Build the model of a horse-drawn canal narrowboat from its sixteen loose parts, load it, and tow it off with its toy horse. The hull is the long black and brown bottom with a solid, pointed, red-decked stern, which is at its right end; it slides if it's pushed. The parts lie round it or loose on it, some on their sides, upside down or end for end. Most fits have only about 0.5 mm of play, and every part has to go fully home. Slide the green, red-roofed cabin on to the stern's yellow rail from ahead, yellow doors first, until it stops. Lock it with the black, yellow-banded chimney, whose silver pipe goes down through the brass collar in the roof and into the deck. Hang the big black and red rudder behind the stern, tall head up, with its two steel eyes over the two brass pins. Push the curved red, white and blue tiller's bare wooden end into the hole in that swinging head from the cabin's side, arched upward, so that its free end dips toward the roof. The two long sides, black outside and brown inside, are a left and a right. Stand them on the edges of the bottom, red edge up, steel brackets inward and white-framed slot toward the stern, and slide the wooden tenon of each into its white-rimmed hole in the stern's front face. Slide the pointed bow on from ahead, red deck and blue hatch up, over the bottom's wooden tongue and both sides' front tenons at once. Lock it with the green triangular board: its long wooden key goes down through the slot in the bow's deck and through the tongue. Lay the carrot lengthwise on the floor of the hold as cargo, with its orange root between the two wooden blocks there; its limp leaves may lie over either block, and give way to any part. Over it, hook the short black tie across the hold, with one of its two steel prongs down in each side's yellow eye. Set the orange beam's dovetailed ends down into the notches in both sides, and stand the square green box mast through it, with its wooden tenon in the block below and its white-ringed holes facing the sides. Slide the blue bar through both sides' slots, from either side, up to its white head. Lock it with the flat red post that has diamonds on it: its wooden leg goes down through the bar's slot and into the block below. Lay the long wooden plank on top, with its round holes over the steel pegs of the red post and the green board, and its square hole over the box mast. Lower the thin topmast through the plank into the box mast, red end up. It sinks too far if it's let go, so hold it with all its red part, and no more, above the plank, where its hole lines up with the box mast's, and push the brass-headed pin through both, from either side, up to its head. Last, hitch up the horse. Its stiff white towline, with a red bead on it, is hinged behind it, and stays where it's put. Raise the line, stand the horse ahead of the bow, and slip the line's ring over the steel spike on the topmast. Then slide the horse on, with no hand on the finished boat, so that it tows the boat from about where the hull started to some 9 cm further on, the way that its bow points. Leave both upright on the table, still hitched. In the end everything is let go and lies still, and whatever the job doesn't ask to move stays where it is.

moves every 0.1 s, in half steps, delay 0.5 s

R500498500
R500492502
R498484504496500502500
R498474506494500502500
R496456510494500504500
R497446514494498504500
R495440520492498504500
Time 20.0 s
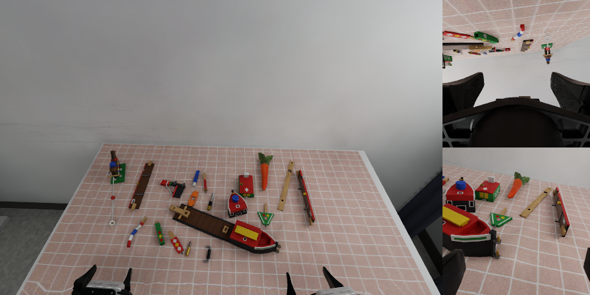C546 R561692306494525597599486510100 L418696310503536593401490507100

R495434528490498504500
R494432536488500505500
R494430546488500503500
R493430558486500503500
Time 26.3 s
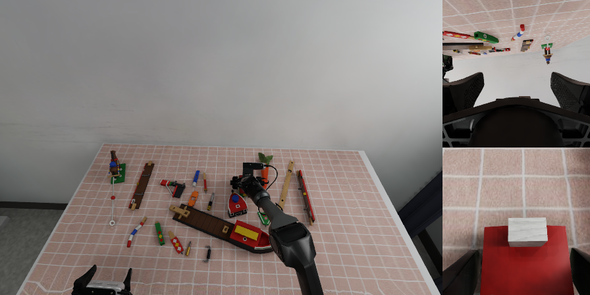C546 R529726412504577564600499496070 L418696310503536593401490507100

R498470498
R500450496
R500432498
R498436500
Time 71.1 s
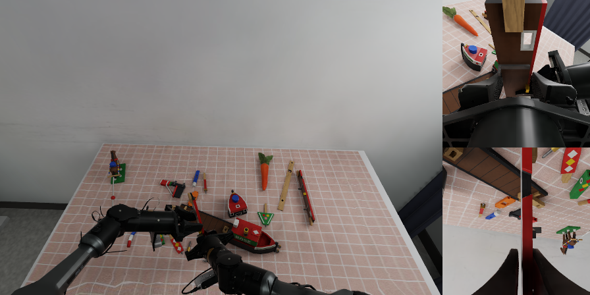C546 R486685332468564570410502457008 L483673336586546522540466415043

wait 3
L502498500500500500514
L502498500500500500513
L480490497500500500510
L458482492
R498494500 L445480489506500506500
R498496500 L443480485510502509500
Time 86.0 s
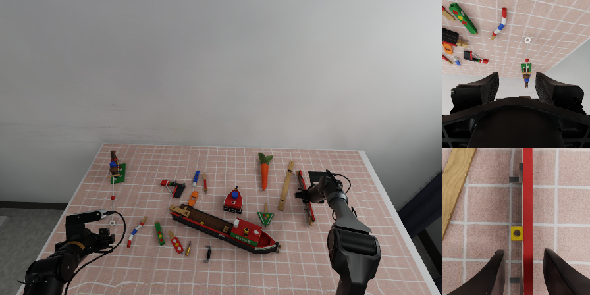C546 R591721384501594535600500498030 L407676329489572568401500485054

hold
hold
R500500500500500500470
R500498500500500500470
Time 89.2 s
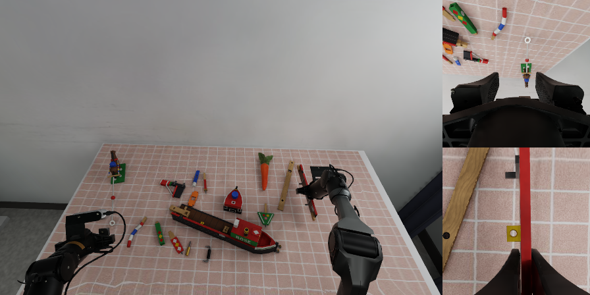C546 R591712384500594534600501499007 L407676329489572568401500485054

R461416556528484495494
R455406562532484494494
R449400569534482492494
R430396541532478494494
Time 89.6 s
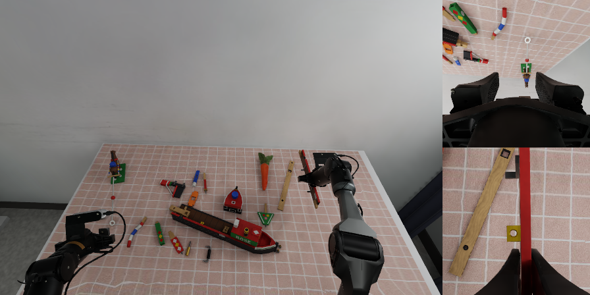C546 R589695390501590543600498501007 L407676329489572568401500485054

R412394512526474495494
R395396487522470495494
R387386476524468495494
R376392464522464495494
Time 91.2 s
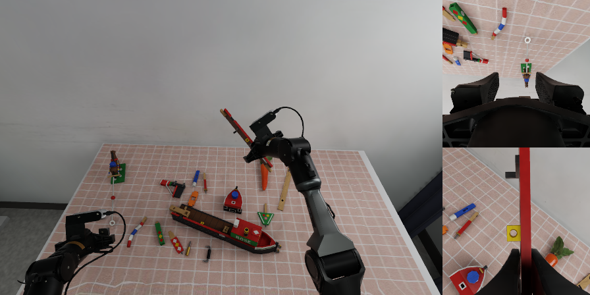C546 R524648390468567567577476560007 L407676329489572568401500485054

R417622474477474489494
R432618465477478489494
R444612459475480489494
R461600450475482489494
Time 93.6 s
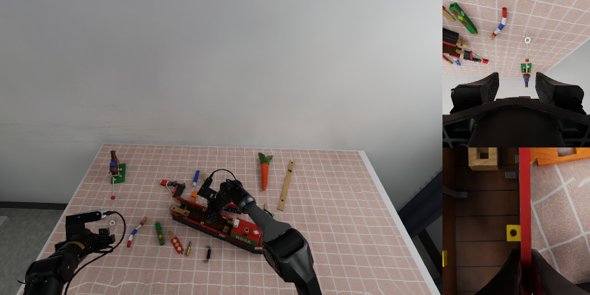C546 R489721370468594515541500591007 L407676329489572568401500485054

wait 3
R504502498498500498494
R510504496
R510504496
R512504495
R514504493
R516506493
R520506491
R523506489
R527508485494500496494
R531508484494500496494
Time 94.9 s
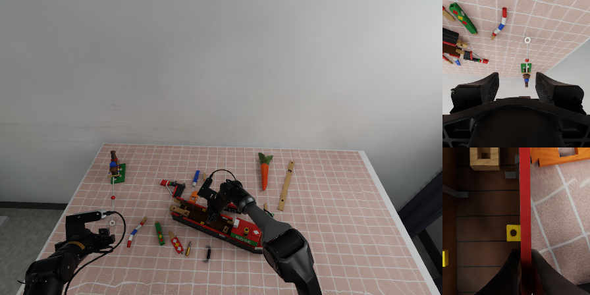C546 R489721369468593515540499592007 L407676329489572568401500485054

R527508487494500496494
R523508489494498496494
R522508491494500494494
R522508491494500494494
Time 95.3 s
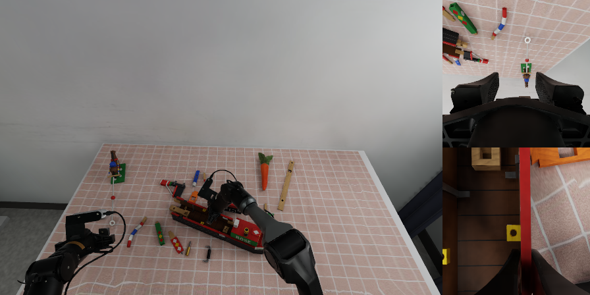C546 R490721369467593516540498592007 L407676329489572568401500485054

R522508493494502494494
R522508493494502494494
R520508493494502496494
R518506493496502496494
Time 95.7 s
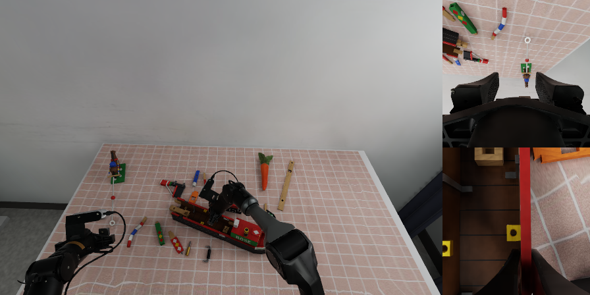C546 R490720368466593516540499592007 L407676329489572568401500485054

R518506495
R516506495
R510506496
R496500498
R494500500
R494500500
R494500500
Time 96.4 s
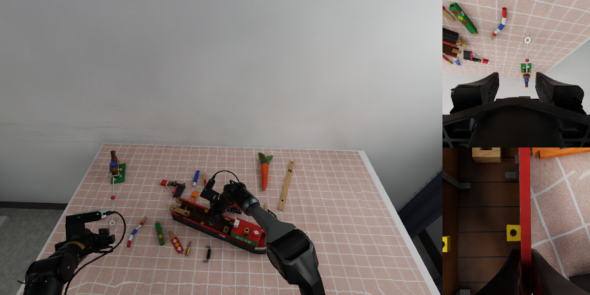C546 R492721368467593515540499592007 L407676329489572568401500485054

R494500500
R494500500
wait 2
R498498504502500502516 L517490529498506500500
R498498504502500502516 L533480558498512500500
R504474502502500500511 L554470589500518498500
R508444502 L565472605498520498500
R512424497502504506500 L584478612498522498500
R512408499503506512500 L594484612498522500500
R524410497497518526500 L603492605498522500500
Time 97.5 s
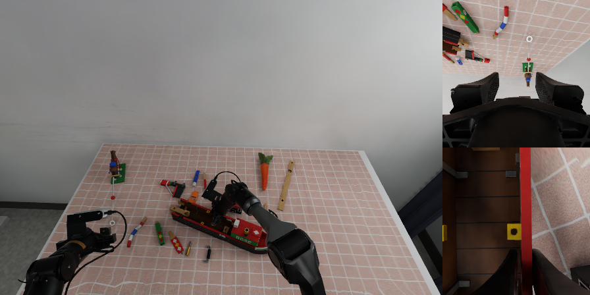C546 R494722367469594513541501591016 L409675331491572569401500487054

R536418494492530536500 L611496601500522500500
R547420488486546551500 L619506592500520500500
R555416485485554559500 L624514586500520500500
R560412489489562563500 L628520574500520500500
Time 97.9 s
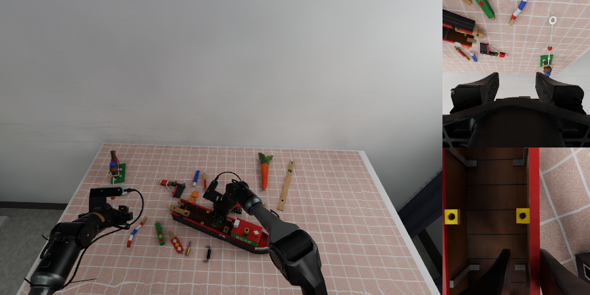C546 R496718364470595511540502591022 L421671348500574567400501500054

R562408495493566562500 L631526566498520500500
R568410499497568558500 L635530555500518500500
R574414500499570556500 L636534547500518500500
R582422500501572554500 L638540535500518500500
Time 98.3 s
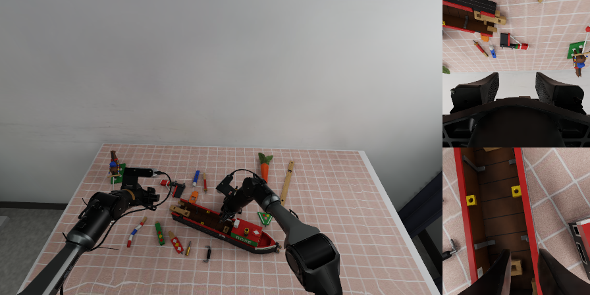C546 R504708361456590509555518581022 L440671364509575566401500513054

R588428500501574552500 L640544529500518500500
R592438497502576548500 L639548519500518498500
R596446495502576544500 L637550511500516498500
R592456493504568538500 L626548504500516500500
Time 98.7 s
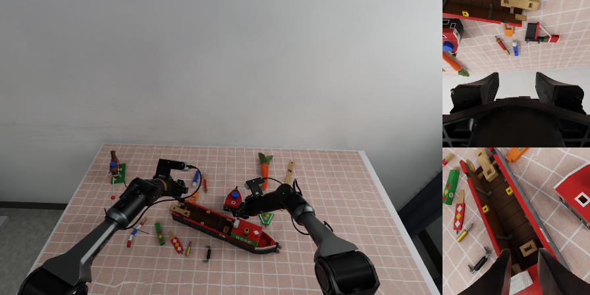C546 R515696357437574522572546553022 L462676374517576563403500525054

R588464492504562532500 L618546498502514500500
R560472499505540520500 L604544493502512500500
R534476506506522508500 L596542489502512500500
R517480511508510502500 L572544498500508500500
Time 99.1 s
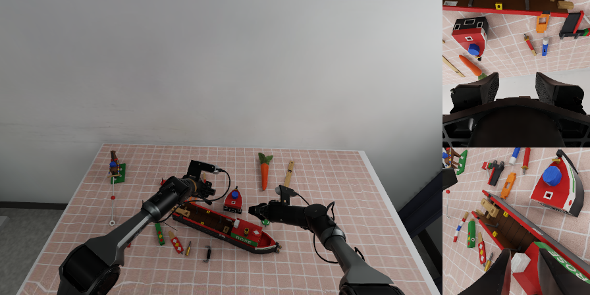C546 R529688354433558547572567519022 L485685378523576560407501536054

R511482511508506500500 L552546507
R510482509508506500500 L527530511
R510482509508506500500 L512514509
R508486508506504500500 L504502508
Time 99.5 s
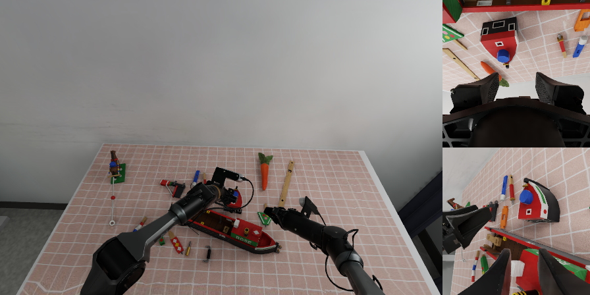C546 R540685351442549565563578497022 L505693377528577558410500544054

R506492506 L502496508
R502494504 L500498508
R500496502 L500498508
R500496502 L500498506
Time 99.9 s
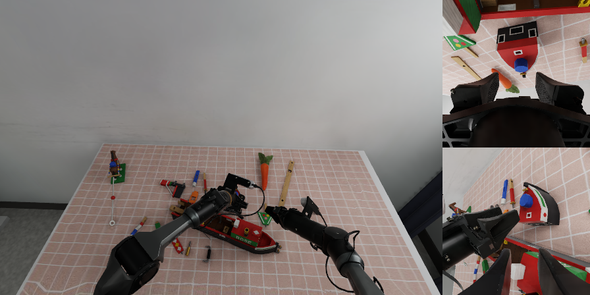C546 R541684352443548566562578497022 L513700376529577556411500546054

hold
hold
hold
hold
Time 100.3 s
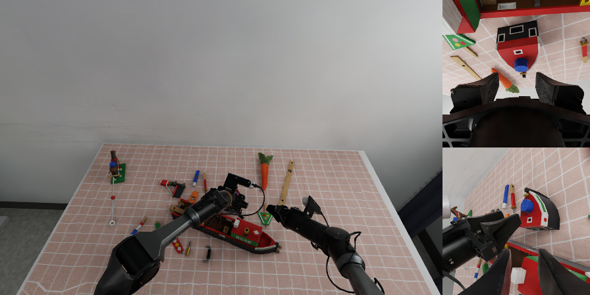C546 R541684352444547568562578497022 L513700377530577556411500546054

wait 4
R510506467495494480500 L494514508494520504500
R519510435490488460500 L489526519491538510500
R548516412487490441500 L489526525492558508500
R571524404485496431500 L493522524494568504500
R600518411486508427500 L501506520502568496500
R614512418490516426500 L507494518510566492500
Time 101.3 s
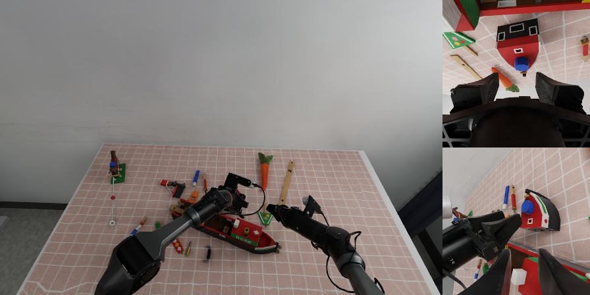C546 R542683352444547568563578498022 L513700377530577556412500547054

R625498426494524428500 L510492506508544492500
R629488432499528430500 L510494498502524494500
R619478442503530440500 L506498492498510498500
R608474451506528450500 L507500488496506498500
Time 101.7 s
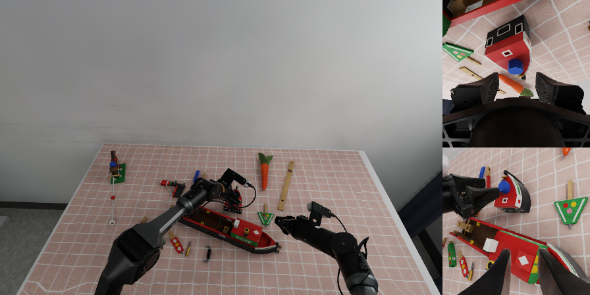C546 R549682339458565563584554500022 L511703383543579543430500571054

R569486469503518470500 L505502488
R535500482499510486500 L506502490
R512510493496504496500 L504502492
R506512496 L502502494
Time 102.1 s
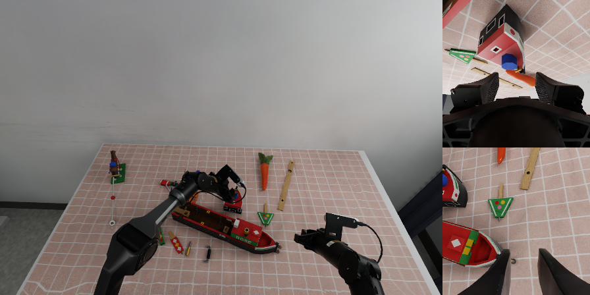C546 R568679328494575566598517489022 L511702386555576536447499585054

R506512496
R504510496
R504510498
R502508498
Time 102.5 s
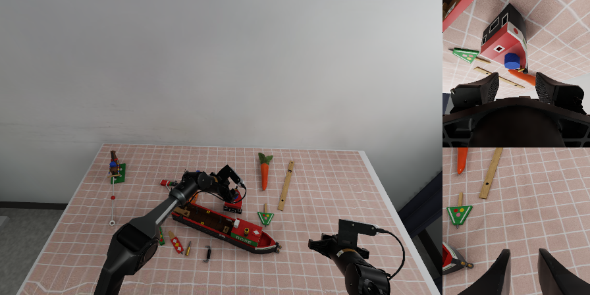C546 R578675324513572569598501481022 L512702385556575534448500585054

R502504500
hold
hold
hold
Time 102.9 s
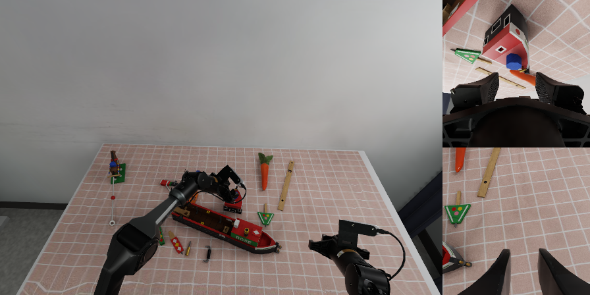C546 R579676323513572568598500481022 L512702385556576533448501586054

hold
L508516502
L516532503502500502500
L518536505
L520530507
L514518509
L511508511
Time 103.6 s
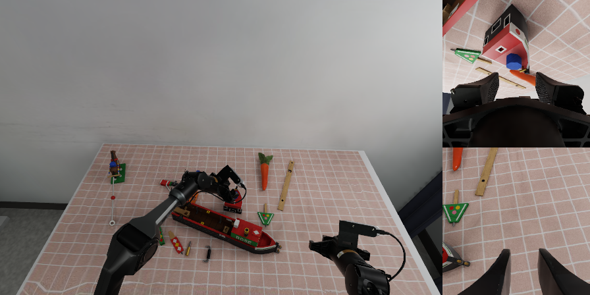C546 R579676323514573567598500480022 L512702385556576533448501586054

L508498510
L506494508
L506492508
L504492508
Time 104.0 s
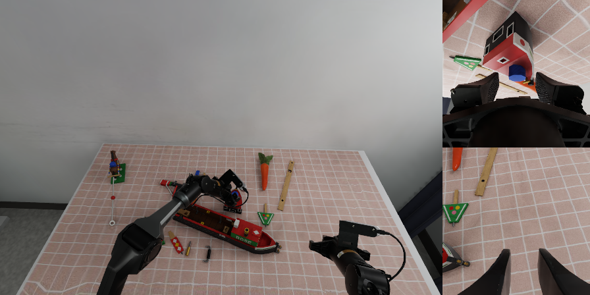C546 R579676323514573567598500480022 L514709384555577532449501586054

L504494506
L504494506
L504496506
L502496504
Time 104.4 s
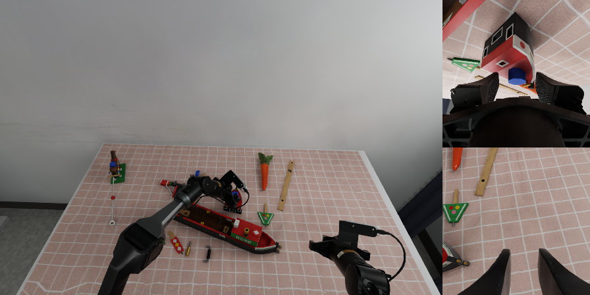C546 R579676323514573567598499480022 L515710385555577532449501586054

L500500502500500500460
L498502500500500500460
L498502500500500500460
L498500500500500500475
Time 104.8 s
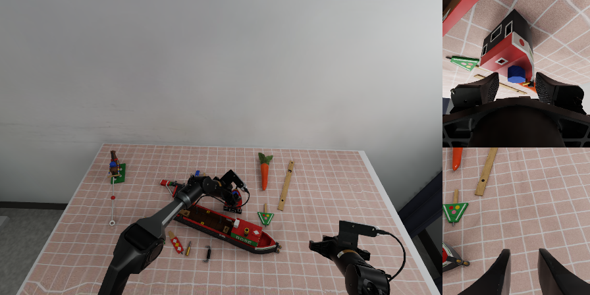C546 R579676323514573567598499480022 L515709385556576533448500586054

L498500500498500500475
L498500500498500500475
L498486500
L498470498
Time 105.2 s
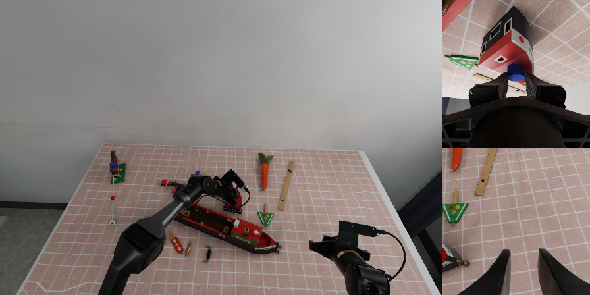C546 R579676323514573567598499480022 L516709386556576534448500586026

L498450496
L498432498
L500440500
L502454500
L500464502
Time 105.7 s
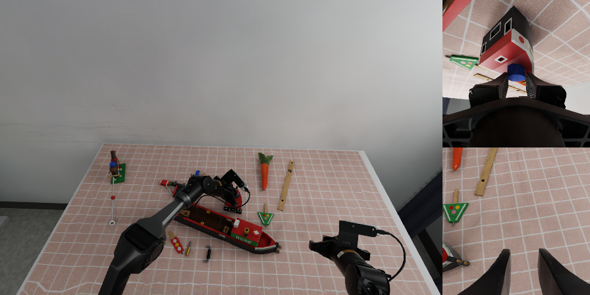C546 R579676323514573567598499480022 L516709385556576533449500586026

L500466502
L502466502504498496490
L502466502506498496490
L502468502504500496490
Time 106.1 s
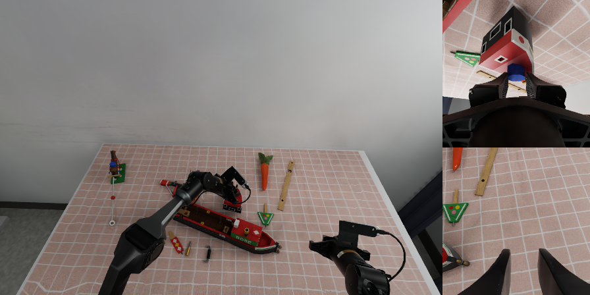C546 R579676323514573567598499480022 L516705385555578531450501586026

L500476502
L500488502
hold
hold
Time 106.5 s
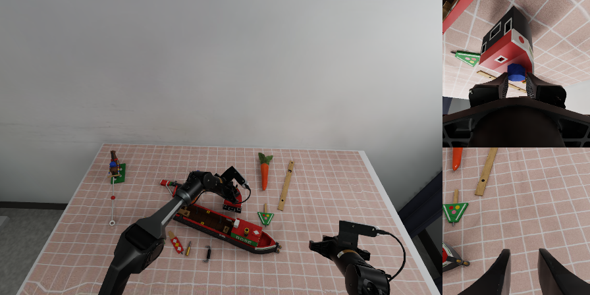C546 R579676323514573567598499480022 L515705385555578531449501586026

hold
R473500527496492508500 L487472521506490498490
R449500553493482516500 L476442539510480494490
R420500578491474526500 L457418556514466491490
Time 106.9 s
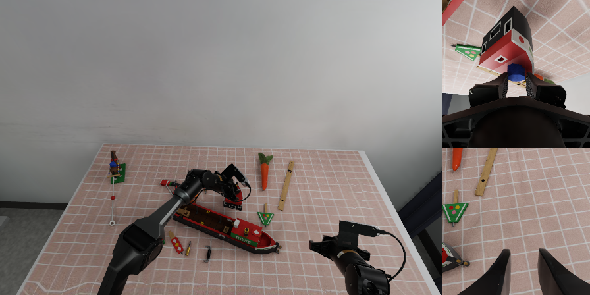C546 R579676323514573567598499480022 L516701385556576533449500586026

R404502591490468533500 L443404565515458489490
R389504598490466535500 L421398572515448487490
R379510598488464535500 L408396575515440485490
R370510594490464535500 L387408568513432483490
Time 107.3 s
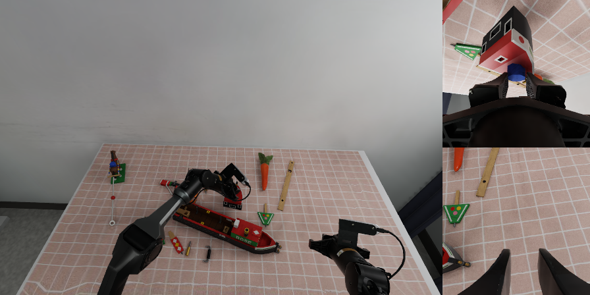C546 R578676325512573567598501482022 L515700386555576534448500585026

R368514591490466535500 L373418560511428481490
R364518585490466535500 L356446543507428484490
R362522579490468535500 L347474528501426486490
R359526573492468534500 L344510508496430490490
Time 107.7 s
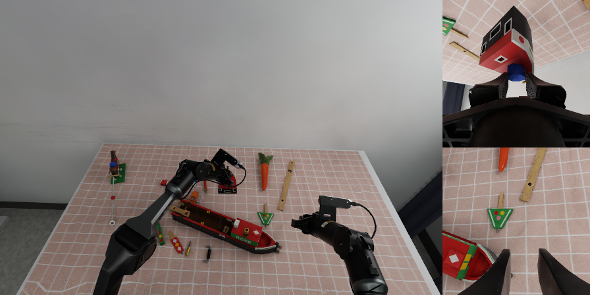C546 R563677341487578562598518498022 L506685396549571551429498570026

R357530567492470534500 L347536493494434492490
R355534559492472536500 L359560477492440496490
R352536553492472536500 L366574467492446498490
R352542543492474536500 L382584458492454500490
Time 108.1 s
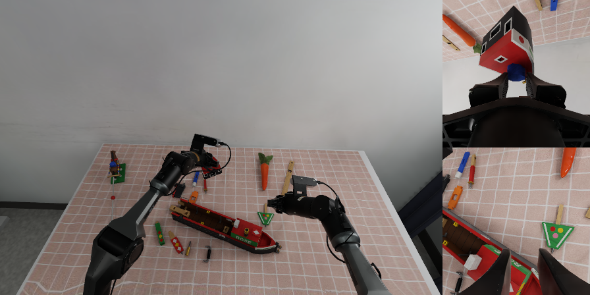C546 R542680357462576552592537514022 L484672404529565570407504536026

R350544537494474534500 L392590455492458502490
R357546527494476532500 L410590454490466502490
R365546521494478532500 L424588456490472504490
R380542512493482530500 L442584459490482504490
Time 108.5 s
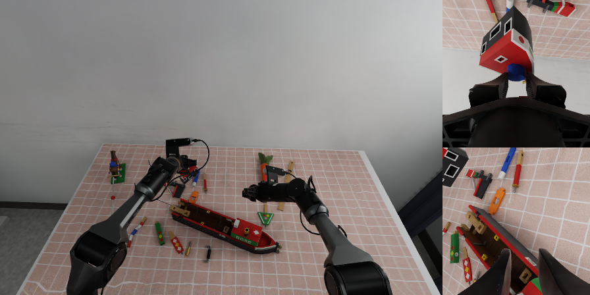C546 R519686369440569541580555525022 L459678401503569573400508497026

R392540505495484528500 L456580462490486506490
R428522498497488518500 L485572471492494506490
R462504494500492510500 L509568478496498504490
R482492493500494504500 L513550489
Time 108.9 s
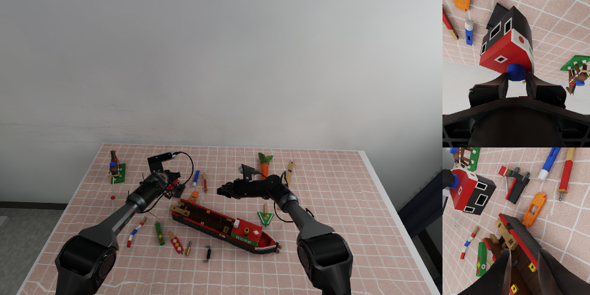C546 R496695377424558530565569532022 L441693392485574566404506471026

R492488494 L514538493496504504490
R492492492 L508526496496506504490
R494498490 L502522496496506506490
R494498492 L502522496496504506490
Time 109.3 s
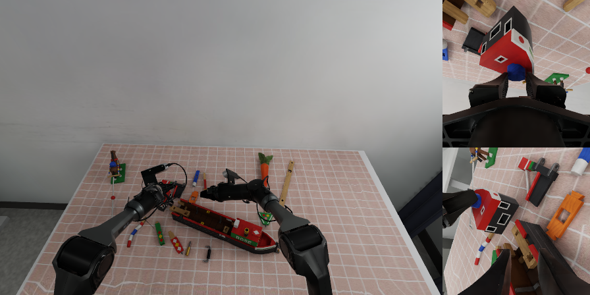C546 R482703379416548523554578533022 L434704386478576561408503462026

R496498494 L500522496496504506490
R498500496 L502518496496504504490
L502514496
L502506498
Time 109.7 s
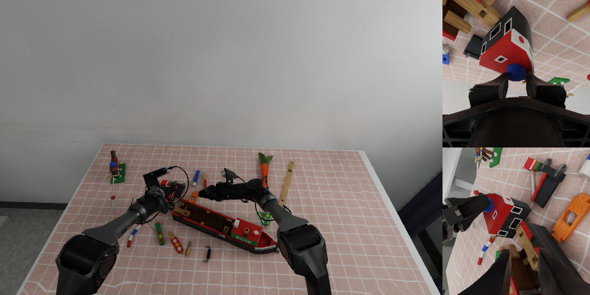C546 R480702379415547523552578535022 L436706385478576561408504461026

hold
hold
hold
L504500500500500502490
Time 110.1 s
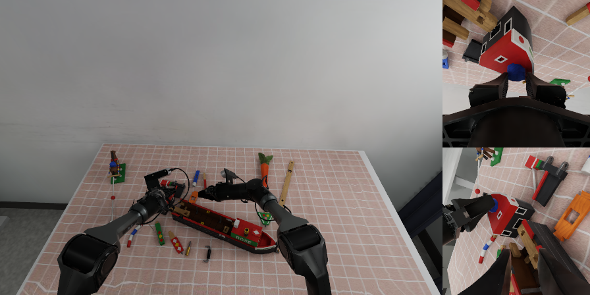C546 R480702379415547522552578534022 L436709385477576561407502463026

L506502498500498504490
L508502496
L506502494
L508502494
L508502492
L512502491
L514502491
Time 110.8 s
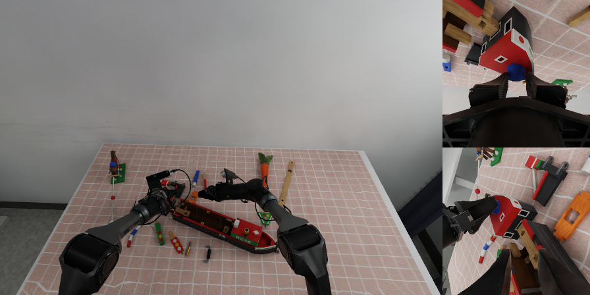C546 R480702379414547522552578534022 L437709385477576561407501465026

L510502494
L506502494
L502502496
L502504496
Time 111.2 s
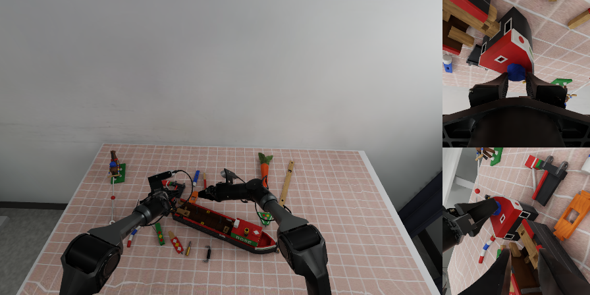C546 R480702379415547522552578534022 L438709384476575561407500464026

L502502496
L500502496
hold
hold
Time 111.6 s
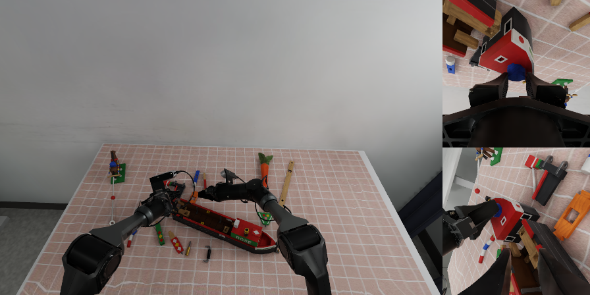C546 R480702378415547522552578534022 L440709383476575561407499464026

hold
hold
hold
L508502498
L514502495
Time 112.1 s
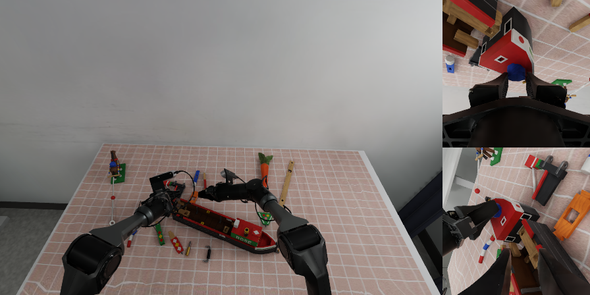C546 R480702378415547522552578534022 L440709383476575561407500463026

L518502493
L518502493
L514500493
L510500496
L510500498
L510502498
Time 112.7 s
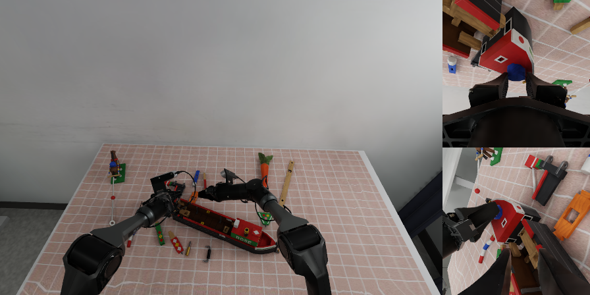C546 R480702378415547522552578534022 L441709383476575561407500463026

L508500498
L506500500
L506500500
L506502500
